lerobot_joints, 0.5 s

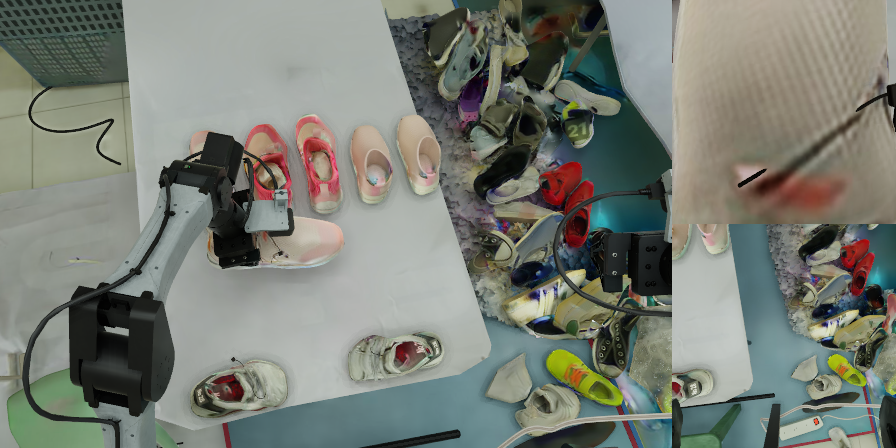R joints -12 77 98 -84 -6 -10, 276 -352 419, 47 0 -88, -1 -100 -1, 98. L joints -15 130 105 -63 12 70, 422 160 148, -1 -21 -98, -100 -9 3, 81. Camera 98 32 1052, 35 -3 -93, -7 -100 0
{"right_j1.pos": -12.5, "right_j2.pos": 77.0, "right_j3.pos": 98.0, "right_j4.pos": -83.6, "right_j5.pos": -6.1, "right_j6.pos": -10.4, "right_grip.pos": 100, "left_j1.pos": -15.2, "left_j2.pos": 129.8, "left_j3.pos": 105.1, "left_j4.pos": -62.8, "left_j5.pos": 12.1, "left_j6.pos": 69.6, "left_grip.pos": 82}

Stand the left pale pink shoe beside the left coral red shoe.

{"right_j1.pos": -12.5, "right_j2.pos": 77.0, "right_j3.pos": 98.0, "right_j4.pos": -83.6, "right_j5.pos": -6.1, "right_j6.pos": -10.4, "right_grip.pos": 100, "left_j1.pos": -17.1, "left_j2.pos": 131.2, "left_j3.pos": 98.9, "left_j4.pos": -54.2, "left_j5.pos": 13.9, "left_j6.pos": 72.3, "left_grip.pos": 76}
